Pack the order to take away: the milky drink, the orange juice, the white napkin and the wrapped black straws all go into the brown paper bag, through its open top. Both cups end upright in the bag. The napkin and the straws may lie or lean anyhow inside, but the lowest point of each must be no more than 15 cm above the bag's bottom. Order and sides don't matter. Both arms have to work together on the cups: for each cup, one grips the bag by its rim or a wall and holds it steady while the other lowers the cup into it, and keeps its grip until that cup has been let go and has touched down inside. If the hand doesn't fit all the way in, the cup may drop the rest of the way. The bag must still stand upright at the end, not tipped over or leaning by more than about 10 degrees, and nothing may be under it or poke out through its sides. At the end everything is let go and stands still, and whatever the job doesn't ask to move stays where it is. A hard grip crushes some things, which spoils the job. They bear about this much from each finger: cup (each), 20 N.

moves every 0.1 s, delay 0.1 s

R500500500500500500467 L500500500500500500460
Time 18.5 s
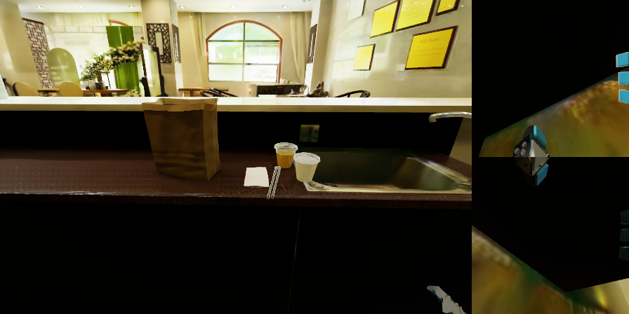C521 R626669362487571569401496485141e622639259 L391696331471540587596506529144e378645245 E500521

R500500500500500500467 L500500500500500500460
R500500500500500500505 L500500500500500500460
L500500500500500500460
L500501500500500500491
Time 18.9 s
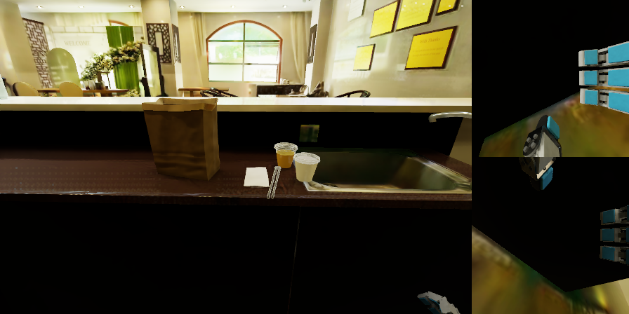C521 R626669362487571569401496485104e622639259 L391696331471540587596506529053e378645245 E500521

L500501500500500500484
hold
hold
hold
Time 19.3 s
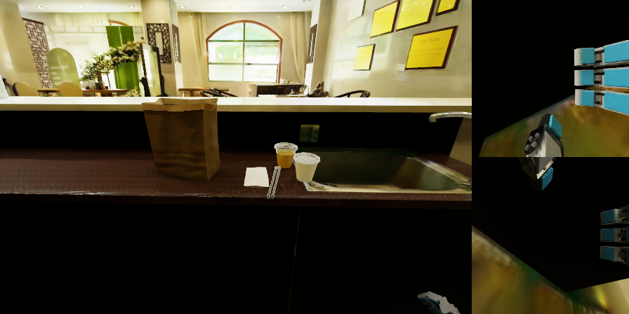C521 R626669362487571569401496485104e623639259 L391696331471540587596506529036e378645245 E500521

hold
R506502500e503500499
R523507500498501501500e512499497
R546513499495503501500e525498494
R568514497494504501500e536495491
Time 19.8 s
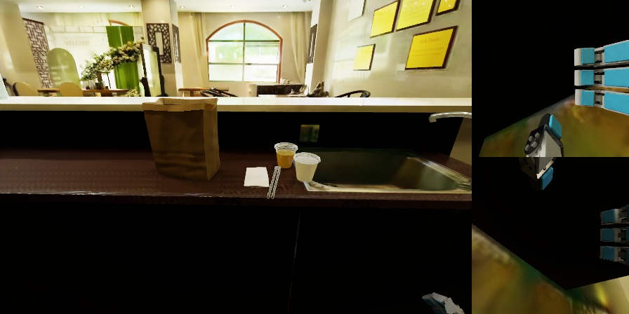C521 R636672362487574566401495487104e629637257 L391696331471540587596506529036e378645245 E500521

R587511494494505502500e545491487
R602504490494506502500e552485483
R611492486495506503500e557478479
R614477483497505503500e558471476
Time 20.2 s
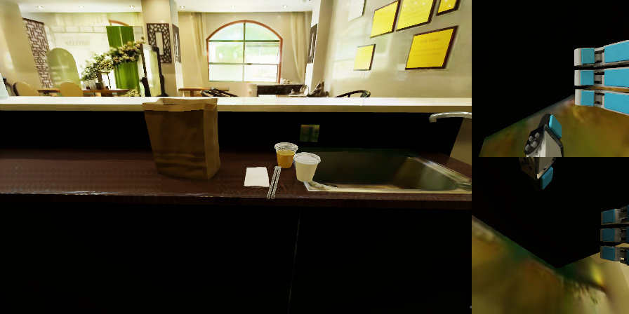C521 R679674359488579560401489495105e649630251 L391696331471540587596506529036e378645245 E500521

R614459481499504502500e557464474
R607442480500503502500e553457473
R596426481502502501500e548451473
R582413483504500500500e542446474
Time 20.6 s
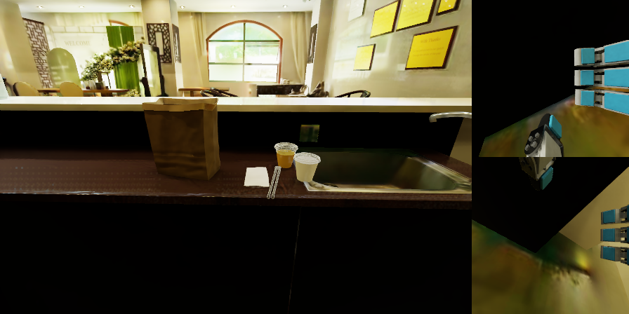C521 R725650351487579561401485499105e672613240 L391696331471540587596506529036e378645245 E500521

R566404486504498499500e534444475
R547402489504496498500e526445477
R530406492504494497500e519448480
R516416495503494497500e513454484
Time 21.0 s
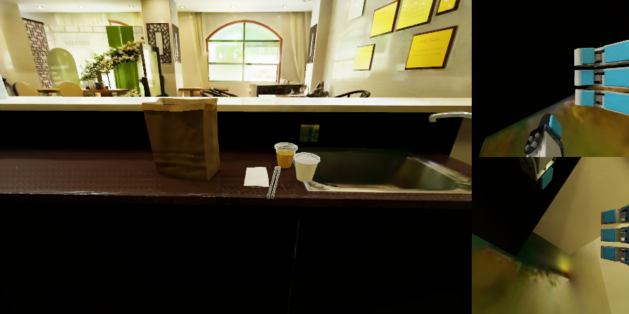C521 R746609347484575564401486491106e685591231 L391696331471540587596506529036e378645245 E500521

R506430497502495498500e508463488
R501448499501495498500e505472492
R500471500501497498500e502484496
R500490500e501495499
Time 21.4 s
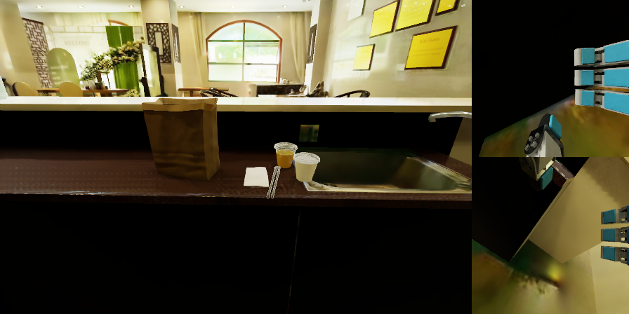C521 R748586346482574565402489484106e688578226 L391696331471540587596506529036e378645245 E500521

hold
hold
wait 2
R498494500e500496498
R493477500499497497500e501484495
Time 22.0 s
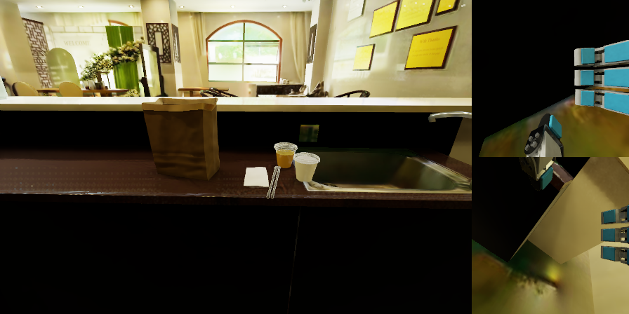C521 R747585346482574565402490484106e688574225 L391696331471540587596506529036e378645245 E500521

R483456502499493494500e501469491
R469437506498491491500e500455491
R449427514495487488500e496444493
R425425523494482487500e491435499
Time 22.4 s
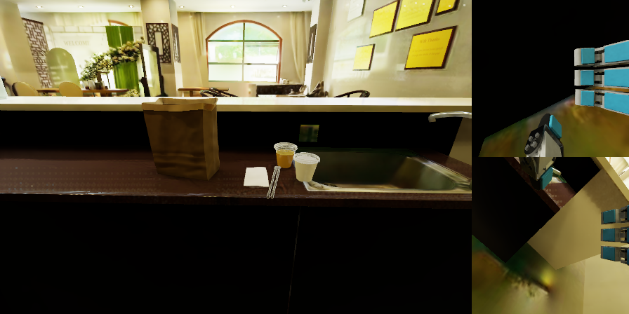C521 R733559349482579559405501470105e687557223 L391696332471540587596506529036e378645246 E500521

R400433530491479485500e485431507
R379446531489477483500e479431514
R360467531487473483500e474433522
R352490524484472483500e469440529
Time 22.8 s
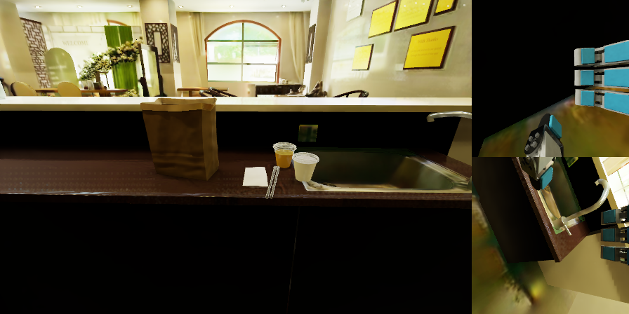C521 R680536362484591539425514436106e679529229 L391696331471540587596506529036e378645245 E500521

R356512513483473485500e468449532
R369525501484475486500e468459532
R393531491486479488500e472470529
R420529488489484492500e478480523
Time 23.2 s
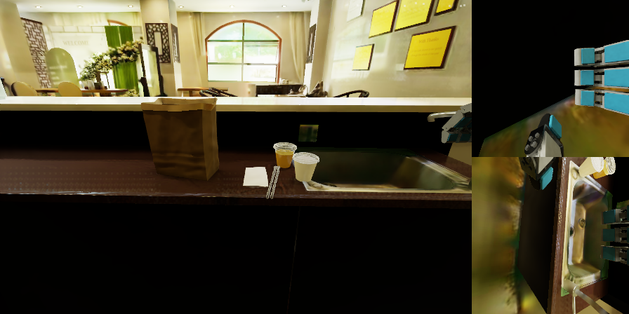C521 R623545363495599511457508410106e667511240 L391696331471540587595506529036e378645245 E500521

R455518491493491495500e487489514
R485507496497497498500e495496505
R498501500
hold
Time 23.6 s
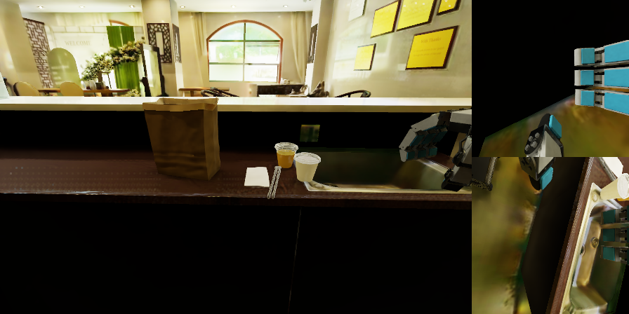C521 R612550361499600505464504407106e662506245 L391696331471540587596506529036e379645246 E500521

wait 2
L503497504501501500500e501500502
L512489516505504500500e503499510
L523477533511507500500e507497520
L533464547516510501500e510495529
